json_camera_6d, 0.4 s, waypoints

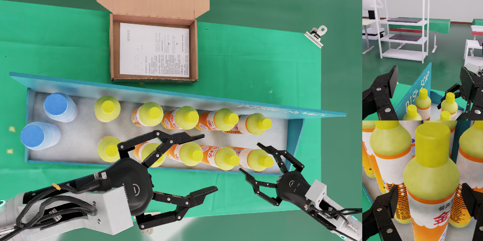R 174 93 785, -80 -58 15, 60 -77 19, 76. L 38 63 465, 93 -24 26, 24 97 3, 76. Camera 889, 26 -3 -96
{"right": {"position": [0.174, 0.093, 0.785], "rotation": [-0.007, -0.245, -0.970, 0.605, -0.773, 0.191], "gripper": 0.076}, "left": {"position": [0.038, 0.063, 0.465], "rotation": [0.262, -0.031, -0.965, 0.242, 0.970, 0.034], "gripper": 0.076}}

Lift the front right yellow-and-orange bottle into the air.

{"right": {"position": [0.173, 0.091, 0.784], "rotation": [-0.007, -0.244, -0.970, 0.604, -0.774, 0.191], "gripper": 0.032}, "left": {"position": [0.038, 0.063, 0.465], "rotation": [0.262, -0.030, -0.965, 0.243, 0.969, 0.036], "gripper": 0.076}}
